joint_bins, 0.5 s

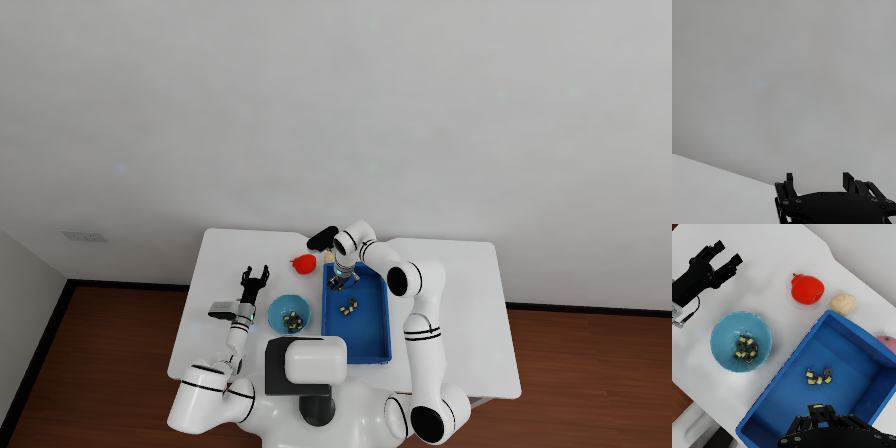R joints 117 82 -16 59 -28 55 -1, 384 -16 281, 6 7 -100, 69 -72 -1, 15. L joints -14 -120 118 19 -33 60 -27, 473 277 153, 100 -7 -6, -4 -93 36, 62. Camera -112 -36 1417, 53 4 -84, 8 -100 1

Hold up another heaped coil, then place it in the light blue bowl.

127 128 128 129 128 127 127 0 128 128 128 128 128 128 128 255
